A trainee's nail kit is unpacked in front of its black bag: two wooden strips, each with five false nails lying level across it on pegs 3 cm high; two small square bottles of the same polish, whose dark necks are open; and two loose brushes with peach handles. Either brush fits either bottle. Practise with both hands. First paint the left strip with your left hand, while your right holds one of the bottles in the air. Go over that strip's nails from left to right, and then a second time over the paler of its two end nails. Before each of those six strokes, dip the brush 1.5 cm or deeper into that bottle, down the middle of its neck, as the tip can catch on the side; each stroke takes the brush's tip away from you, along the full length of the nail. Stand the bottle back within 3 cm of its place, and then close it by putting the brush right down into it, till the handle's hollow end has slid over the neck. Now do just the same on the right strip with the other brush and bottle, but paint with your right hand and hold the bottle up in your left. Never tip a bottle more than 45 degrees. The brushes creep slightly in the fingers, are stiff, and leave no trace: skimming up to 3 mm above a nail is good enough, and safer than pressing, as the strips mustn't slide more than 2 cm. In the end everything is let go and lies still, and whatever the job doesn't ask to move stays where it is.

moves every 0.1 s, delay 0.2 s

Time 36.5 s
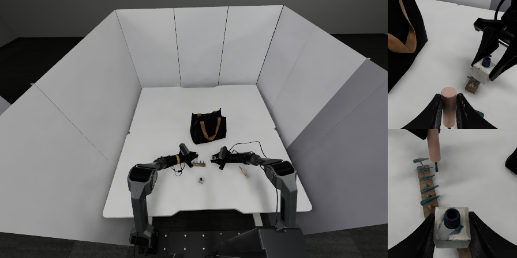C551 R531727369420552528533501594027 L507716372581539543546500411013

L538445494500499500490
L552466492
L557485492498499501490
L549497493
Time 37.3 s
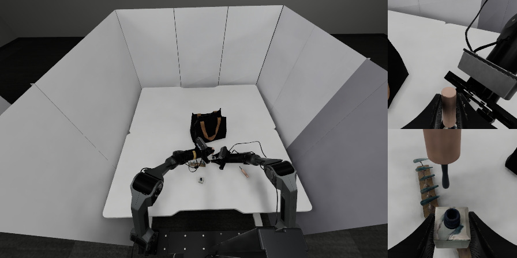C551 R531727369420552528533501594027 L533700368582540541545500411013

L499511503500497501490
L499507501
L499506499
L500506498
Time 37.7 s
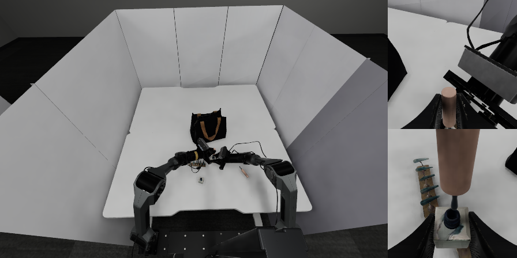C551 R531727369420552528533501594027 L533702370582539543546500411013

L500506498
L499506498
L499506498
L499505498
L499503499
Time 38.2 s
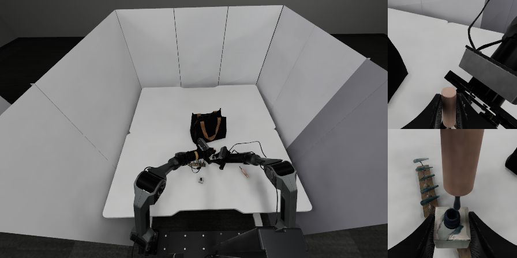C551 R531727369420552528533501594027 L533703370581539543547500412013

hold
hold
hold
hold
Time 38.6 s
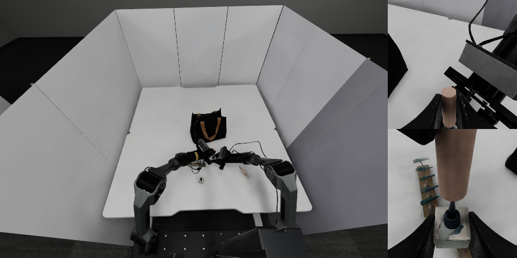C551 R531727369420552528533501594027 L533704369580541543547500412013

L500501500
hold
L500506500
L500510500
L501513500
L501515499
L501512499
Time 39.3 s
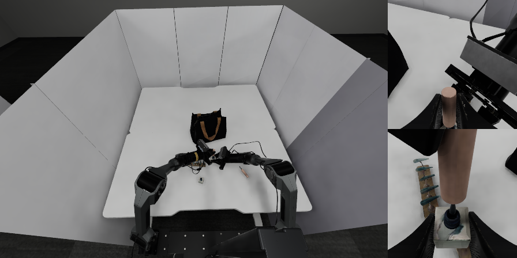C551 R531727369420552528533501594027 L533706369580541544548500412013

L501508499
L501504499
hold
hold
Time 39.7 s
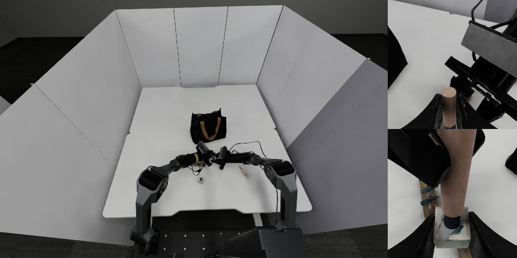C551 R531727369420552528533501594027 L533709369580541544548500412013

hold
hold
hold
hold
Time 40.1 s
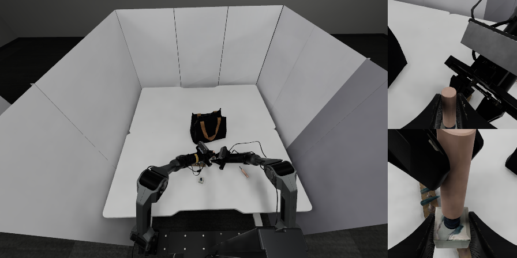C551 R531727369420552528533501594027 L533710369580541544548500412013

hold
hold
hold
hold
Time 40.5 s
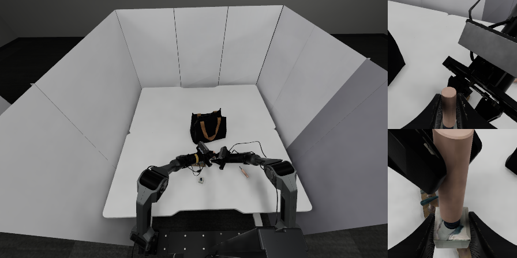C551 R531727369420552528533501594027 L533710369581541543547500412013

L499490504501499501490
L498480506503499501490
L498472506503499501490
L498463506503499500490
L494469503
L489479500501499499490
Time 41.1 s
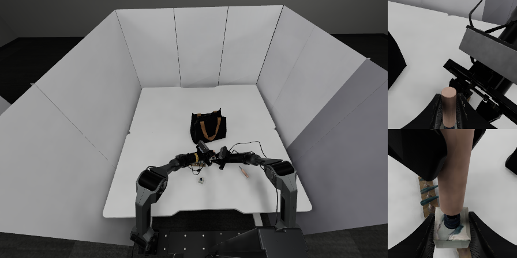C551 R531727369420552528533501594027 L533705369580541543547501412013

L475498491
L463513482
L456530477500500500490
L455539477
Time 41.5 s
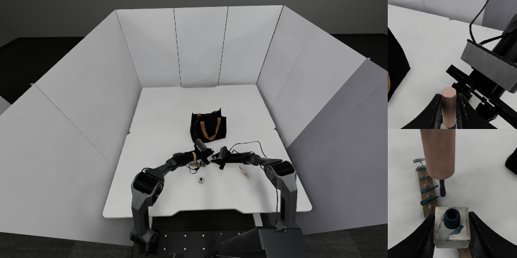C551 R531727369420552528533501594027 L526705366580541543548499412013

L467534483
L479528490
L492517501
L498508510502501500490
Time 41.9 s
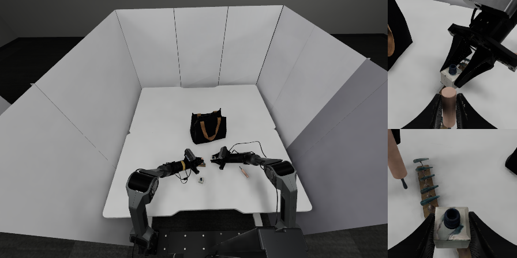C551 R531727369420552528533501594027 L513717360580541543548499412013

L501503509
L502501508501501500490
L502500504
L502499502
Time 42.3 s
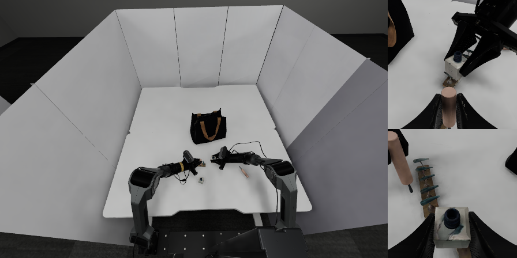C551 R531727369420552528533501594027 L512720362580541544548499412013

L502498502
L502497502
L502497502
L502497502
L502497501
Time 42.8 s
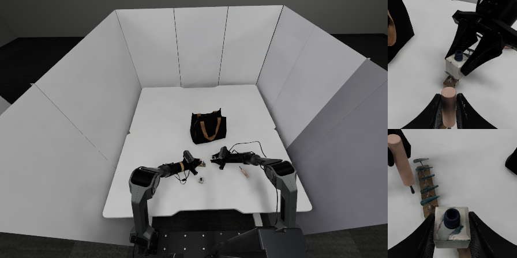C551 R531727369420552528533501594027 L513721362580541543548499412013

L501499501
hold
hold
hold
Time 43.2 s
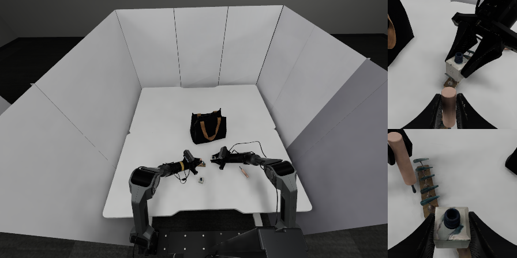C551 R531727369420552528533501594027 L513720362581541543547500412013

hold
L500499501
L501499503
L500499506
L500500509
L499500510
L499500510
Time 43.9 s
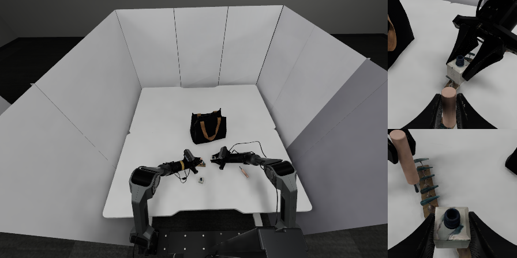C551 R531727369420552528533501594027 L514719364581540543547500412013

L498501510
L498502510
L497503511
L497503511
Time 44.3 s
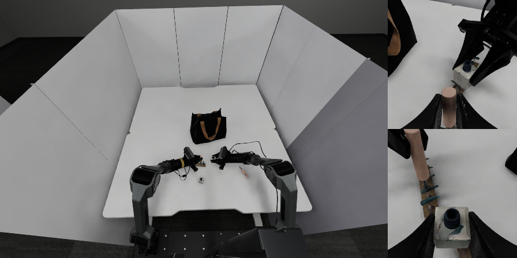C551 R531727369420552528533501594027 L514719367582539543546500411013

L497504511
L497504511
L497494511
L498484510501499502490
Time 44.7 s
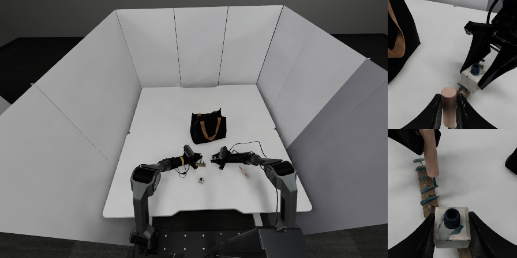C551 R531727369420552528533501594027 L513719371582539542546499411013

L503467504
L509450499
L528444495
L545446492501499500490
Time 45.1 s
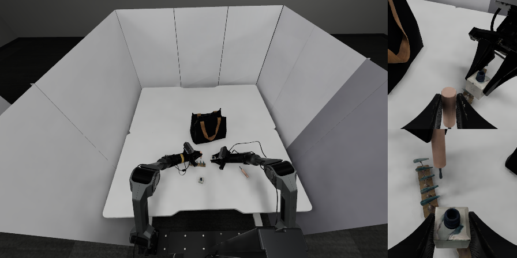C551 R531727369420552528533501594027 L514711372581540543547499412013

L549469491
L546490492499499501490
L528506495
L513515498498497502490
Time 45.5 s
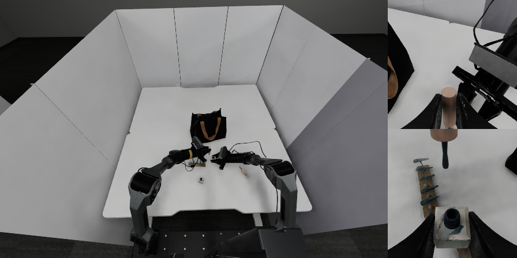C551 R531727369420552528533501594027 L530699369582539541545500411013

L503516502499497502490
L499513503500497502490
L499509501
L499507500
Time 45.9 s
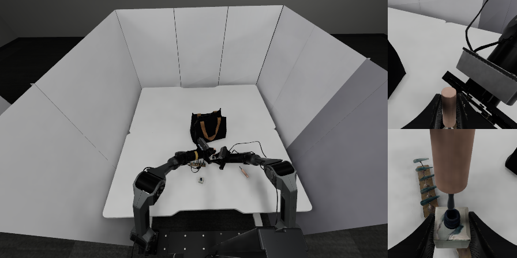C551 R531727369420552528533501594027 L533702369582539542546499411013

L499506499
L499507499
L499507498
L499506498
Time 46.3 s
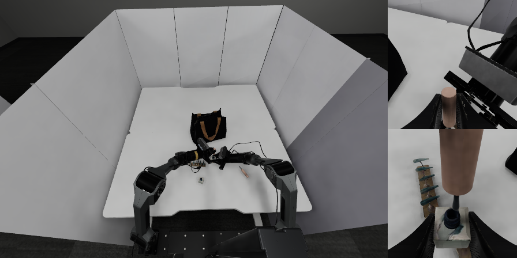C551 R531727369420552528533501594027 L533702370582539542546499411013

L499505499
L499503500
hold
hold
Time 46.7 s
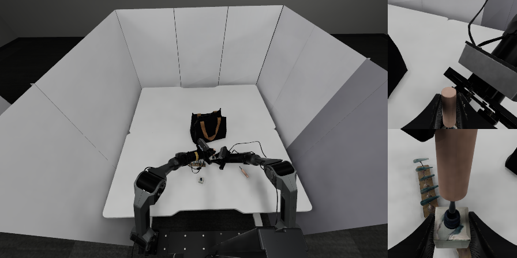C551 R531727369420552528533501594027 L533703369581541543547500412013

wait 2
L500501500
L499502500
L499506500
L499509501
L500512501
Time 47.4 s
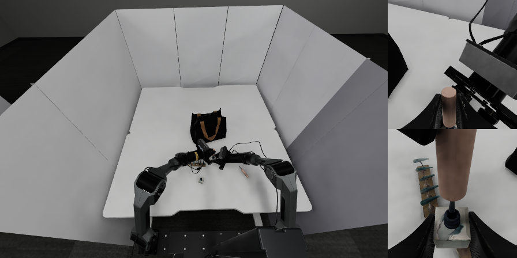C551 R531727369420552528533501594027 L533704369580541543548500412013

L500514500
L500511499
L501507499
L501503499
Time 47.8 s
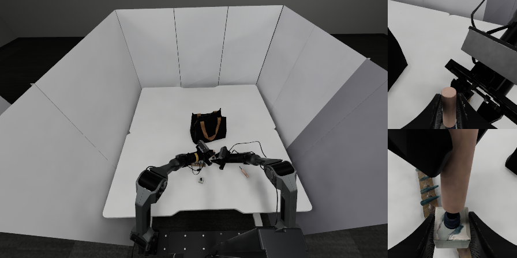C551 R531727369420552528533501594027 L533709369580542544548500412013

hold
hold
hold
hold
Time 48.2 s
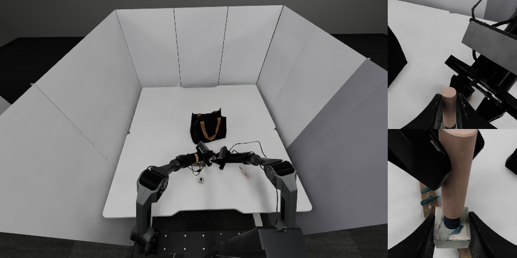C551 R531727369420552528533501594027 L533710369580542544548500412013

hold
hold
hold
hold
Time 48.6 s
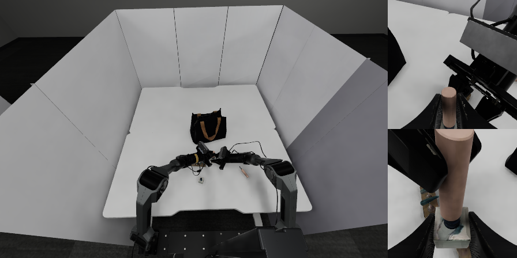C551 R531727369420552528533501594027 L533710369580541543547500412013

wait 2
L499490504502499500490
L498481507503499500490
L498473507503499500490
L498464506503499500490
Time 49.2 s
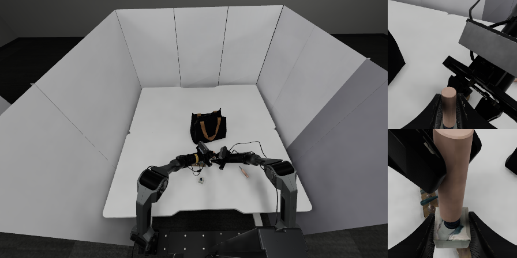C551 R531727369420552528533501594027 L533709369581541543547500412013

L495470503
L491479500501498500490
L481500491501499500490
L471517481
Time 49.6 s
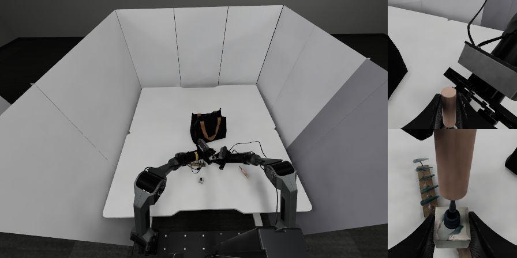C551 R531727369420552528533501594027 L533702369581539543547501412013

L466533475500500500490
L465539475
L475530484
L485524492
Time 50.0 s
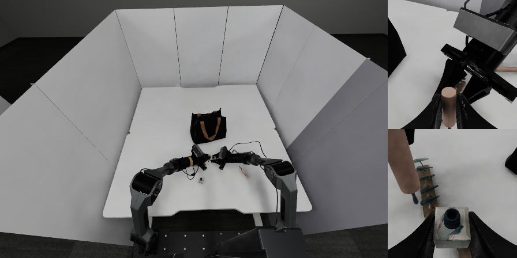C551 R531727369420552528533501594027 L522712361581541542547499412013

L494513503
L498506510
L500504509
L501502506500500500490
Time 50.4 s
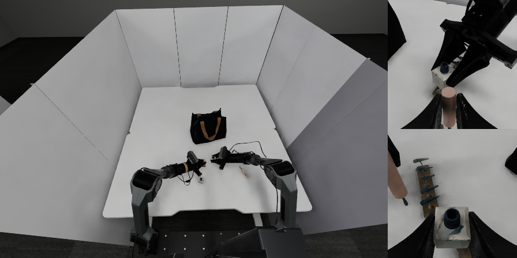C551 R531727369420552528533501594027 L518719360581541543547499412013

L502500503
L502498503
L502498503
L501498503
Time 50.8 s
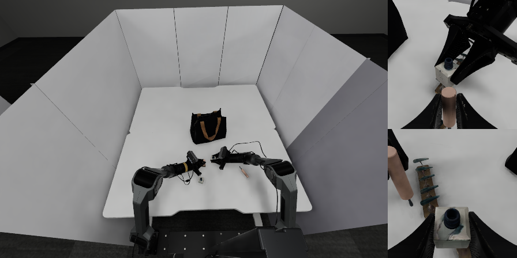C551 R531727369420552528533501594027 L518720361580541543548499412013

L501498503
L501498502
hold
hold
hold
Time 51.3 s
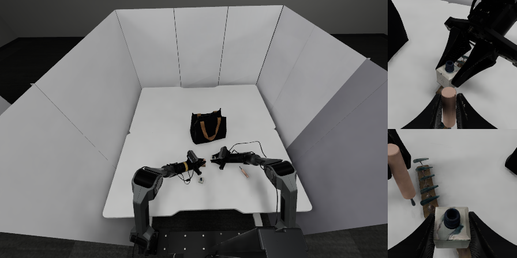C551 R531727369420552528533501594027 L518720361581540543547499412013

hold
L499500502
L499500504
L499500507
L499500509
L498500509
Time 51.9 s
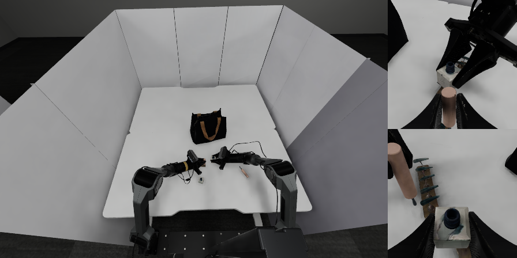C551 R531727369420552528533501594027 L519719362581540543547499412013

L498500510
L498500510
L498501510
L498501510
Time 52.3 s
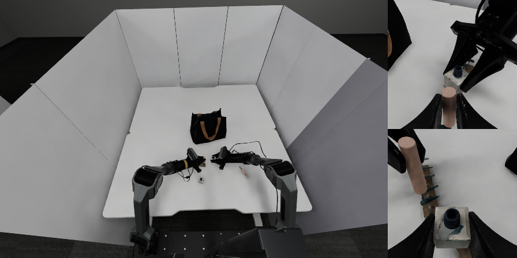C551 R531727369420552528533501594027 L518719366581540543547499412013

L498502510
L498502510
L498502510
L498496510501500501490
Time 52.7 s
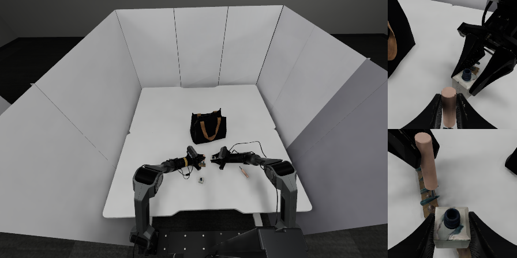C551 R531727369420552528533501594027 L518719369581540543547499412013

L498490511502500501490
L502474505
L505461500
L518448495
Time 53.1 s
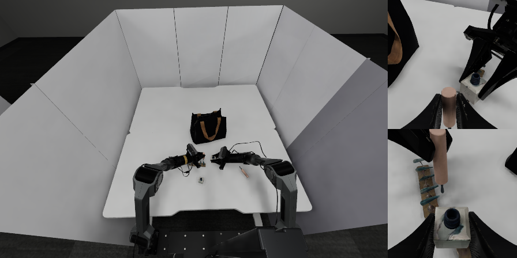C551 R531727369420552528533501594027 L518717372581540543547500412013

L532442493
L540460492500500500490
L540478492
L526498494
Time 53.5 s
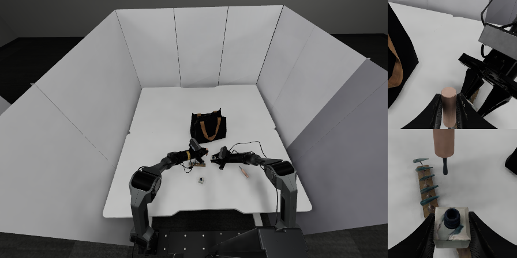C551 R531727369420552528533501594027 L526701371581540543546500411013

L513509496499499500490
L505512500
L501511501500498501490
L501506499
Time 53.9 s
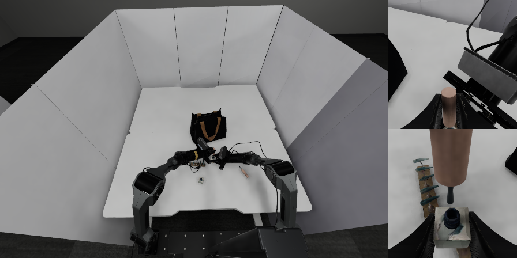C551 R531727369420552528533501594027 L532702369581540542547499411013

L501504498
L501504498
L500504498
L500504497
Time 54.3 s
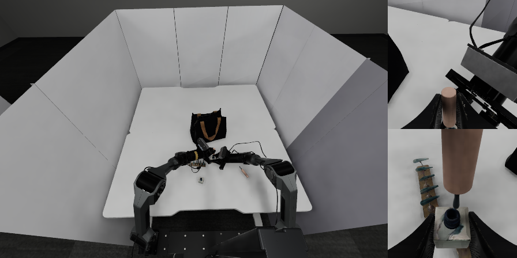C551 R531727369420552528533501594027 L533702370581540543547500412013

L501504497
L500503498
L500502499
hold
hold
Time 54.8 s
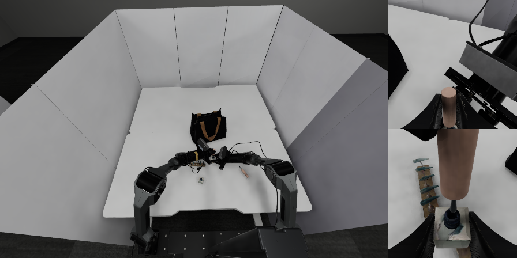C551 R531727369420552528533501594027 L533703369580541543547500412013

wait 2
L499500500
L499501501
L499506501
L498509502
L499513501
